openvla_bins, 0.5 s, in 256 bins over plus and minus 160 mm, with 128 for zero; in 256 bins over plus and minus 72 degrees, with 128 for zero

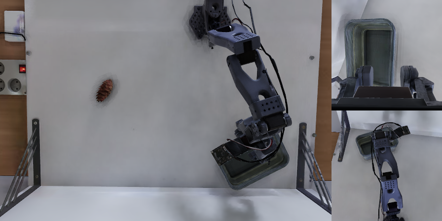R 203 80 647, 7 31 95, -47 -83 30, 44. Camera 728, 1 7 -100

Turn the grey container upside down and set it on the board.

129 130 138 132 127 128 112
